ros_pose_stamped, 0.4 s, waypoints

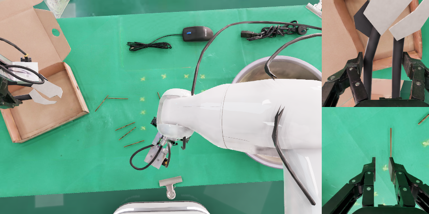R 315 -48 43, -2 1 -100, 49 87 0, 22. L 430 372 177, 2 4 -100, -99 -12 -2, 64. Camera 252 -20 953, 16 0 -99, -2 -100 0
right_pose: {position: {x: 0.3152, y: -0.0481, z: 0.0428}, orientation: {x: -0.251, y: -0.968, z: -0.001, w: 0.008}}
right_gripper: {position: 0.0218}
left_pose: {position: {x: 0.4304, y: 0.3719, z: 0.1768}, orientation: {x: -0.748, y: 0.663, z: 0.008, w: 0.023}}
left_gripper: {position: 0.0642}

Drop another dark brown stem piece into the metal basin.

right_pose: {position: {x: 0.3089, y: -0.0249, z: 0.0121}, orientation: {x: -0.255, y: -0.967, z: -0.003, w: 0.001}}
right_gripper: {position: 0.0219}
left_pose: {position: {x: 0.4303, y: 0.3721, z: 0.1767}, orientation: {x: -0.748, y: 0.663, z: 0.007, w: 0.023}}
left_gripper: {position: 0.0230}
